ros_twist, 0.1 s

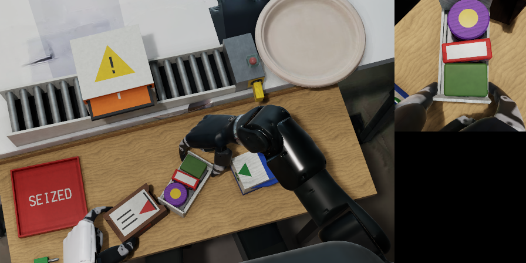R 431 19 -38, -38 22 -90, 63 77 -8, 58, tips -17 74 179, -18 148 188, -23 86 125, -40 84 125, -57 84 117. L 344 179 -25, 41 -78 -48, 89 45 2, 63, tips 21 83 170, 21 164 175, 26 105 118, 46 107 114, 62 108 107. Camera 123 74 1121, 31 -5 -95, -17 -99 0

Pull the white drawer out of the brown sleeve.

right_twist: {linear: {x: 0.005, y: 0.014, z: 0.003}, angular: {x: 0.00, y: -0.01, z: 0.54}}
right_gripper: {position: 0.013}
right_thumb: {thumb_x: 0.000, thumb_y: 0.000, thumb_z: 0.000}
right_index: {index_x: 0.000, index_y: 0.000, index_z: 0.000}
right_middle: {middle_x: 0.000, middle_y: 0.000, middle_z: 0.000}
right_ring: {ring_x: 0.000, ring_y: 0.000, ring_z: 0.000}
right_little: {little_x: 0.000, little_y: 0.000, little_z: 0.000}
left_twist: {linear: {x: 0.000, y: 0.000, z: 0.000}, angular: {x: 0.00, y: 0.00, z: 0.00}}
left_gripper: {position: 0.018}
left_thumb: {thumb_x: 0.000, thumb_y: 0.000, thumb_z: 0.000}
left_index: {index_x: 0.000, index_y: 0.000, index_z: 0.000}
left_middle: {middle_x: 0.000, middle_y: 0.000, middle_z: 0.000}
left_ring: {ring_x: 0.000, ring_y: 0.000, ring_z: 0.000}
left_little: {little_x: 0.000, little_y: 0.000, little_z: 0.000}
